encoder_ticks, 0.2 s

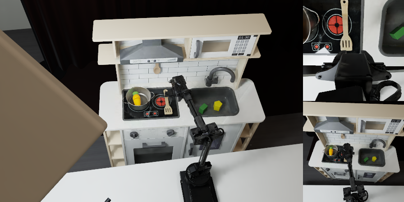R joints 12 0 -1 -2 83 15, 317 59 168, 13 2 -99, -6 -100 -3, 30. Camera -505 271 1289, 59 -7 -80, -12 -99 0
2183,2043,2036,2030,2997,2219,30

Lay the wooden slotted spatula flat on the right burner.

done
